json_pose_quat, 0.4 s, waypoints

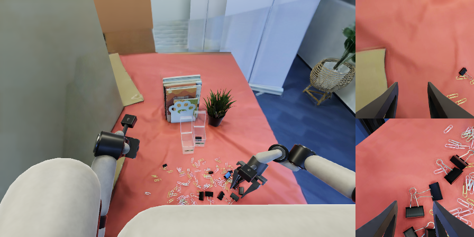R 315 -151 64, -47 52 -71, 75 66 -2, 42. L 460 233 123, 53 -14 -84, -26 -97 0, 35. Base. Camera 65 61 684, 70 0 -71, 0 -100 0
{"right": {"position": [0.315, -0.151, 0.064], "rotation": [0.350, -0.386, -0.840, -0.149], "gripper": 0.042}, "left": {"position": [0.460, 0.233, 0.123], "rotation": [0.038, 0.951, -0.124, 0.281], "gripper": 0.035}, "base": [0.000, 0.000, 0.000]}

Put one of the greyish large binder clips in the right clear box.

{"right": {"position": [0.311, -0.150, 0.054], "rotation": [0.372, -0.336, -0.853, -0.144]}, "left": {"gripper": 0.034}}
